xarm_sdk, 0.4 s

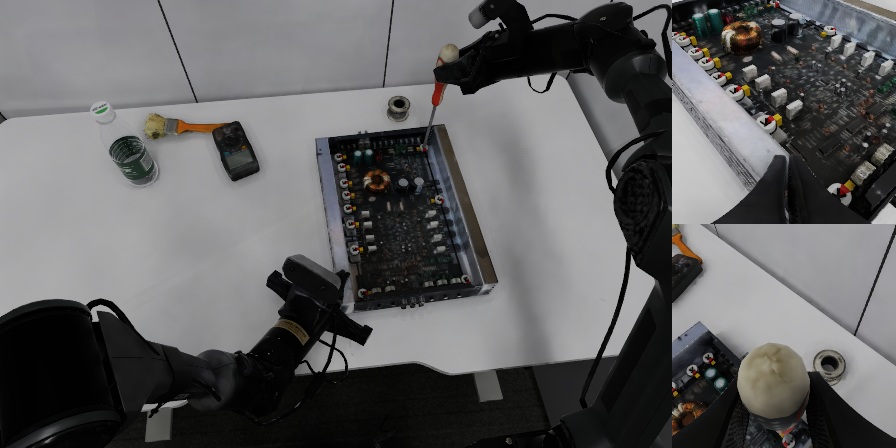R 545 -253 216, 51 62 -60, 75 -66 -5, 28. L 272 -61 62, 72 -53 -45, -60 -80 0, 0. Camera 16 -33 700, 48 -4 -87, -9 -100 0
right.set_servo_cartesian([545.1, -252.7, 215.6, -175.0, -53.3, 44.5])
right.set_gripper_position(242)
left.set_servo_cartesian([271.6, -61.4, 62.5, -179.5, -63.4, -37.1])
left.set_gripper_position(0)

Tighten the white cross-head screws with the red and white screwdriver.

right.set_servo_cartesian([541.1, -245.8, 184.0, -174.1, -46.8, 24.4])
right.set_gripper_position(0)
left.set_servo_cartesian([261.8, -50.3, 36.6, -177.8, -58.0, -39.1])
